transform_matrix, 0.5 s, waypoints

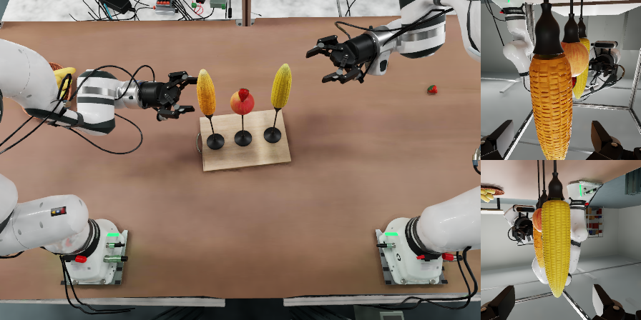R 431 -180 369, -40 92 -1, -92 -40 0, 89. L 373 152 329, -16 -96 23, 99 -16 1, 89. Camera -102 16 1030, 36 2 -93, 0 -100 -2
right matrix: 0.010 -0.917 -0.398 0.431 -0.010 -0.398 0.917 -0.180 -1.000 -0.005 -0.013 0.369; gripper: 0.089
left matrix: -0.022 0.987 -0.157 0.373 -0.227 -0.158 -0.961 0.152 -0.974 0.014 0.228 0.329; gripper: 0.089

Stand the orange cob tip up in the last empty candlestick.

right matrix: 0.009 -0.917 -0.399 0.431 -0.011 -0.399 0.917 -0.180 -1.000 -0.004 -0.013 0.368
left matrix: -0.033 0.988 -0.148 0.381 -0.209 -0.152 -0.966 0.220 -0.977 -0.001 0.212 0.374
